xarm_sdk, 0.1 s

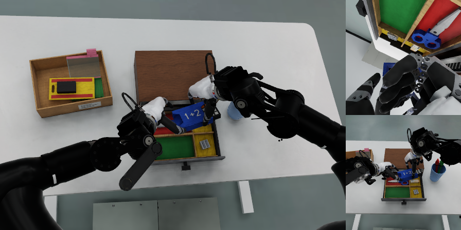R 432 -16 127, -43 22 -88, 89 26 -37, 65, tips -45 109 188, -42 189 201, -49 123 148, -68 130 138, -87 137 128. L 415 46 127, 3 -87 -49, 88 25 -40, 83, tips 35 92 187, 34 204 194, 43 125 148, 65 130 140, 85 134 133. Camera 136 203 911, 34 -17 -92, -4 -99 17
right.set_servo_cartesian([432.0, -16.0, 127.2, -157.2, -17.9, 98.9])
right.set_gripper_position(592)
right.move_thumb(-44.8, 108.6, 188.3)
right.move_index(-42.3, 189.5, 201.5)
right.move_middle(-49.2, 123.3, 148.4)
right.move_ring(-68.2, 129.9, 137.6)
right.move_little(-87.5, 136.5, 127.9)
left.set_servo_cartesian([415.5, 46.3, 127.4, -140.6, 50.9, 138.7])
left.set_gripper_position(741)
left.move_thumb(34.7, 92.1, 187.4)
left.move_index(33.9, 204.2, 194.1)
left.move_middle(43.3, 125.0, 147.7)
left.move_ring(64.5, 130.0, 140.3)
left.move_little(85.4, 134.0, 132.8)

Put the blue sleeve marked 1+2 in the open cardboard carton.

right.set_servo_cartesian([432.2, -16.1, 127.2, -157.2, -17.9, 98.9])
right.set_gripper_position(189)
right.move_thumb(-44.8, 108.4, 188.4)
right.move_little(-87.4, 136.5, 127.8)
left.set_servo_cartesian([413.7, 41.0, 122.1, -140.4, 50.6, 138.8])
left.set_gripper_position(726)
left.move_thumb(34.8, 92.5, 187.5)
left.move_index(34.0, 203.9, 194.3)
